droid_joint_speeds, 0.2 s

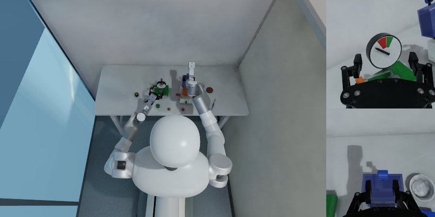R joints 56 8 -35 -70 63 52 -46, 701 -102 188, 81 3 -58, 4 -100 0, 33. L joints -13 24 25 -93 -11 1 -1, 590 114 154, 91 -40 6, -37 -89 -26, 71. Camera -165 26 1303, 46 3 -89, 7 -100 0

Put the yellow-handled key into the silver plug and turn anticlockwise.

[-0.26, 0.39, 0.17, -0.68, 0.26, 0.46, 0.02, 0.51, 0.00, 0.00, 0.00, 0.00, 0.00, 0.00, 0.00, 0.00]
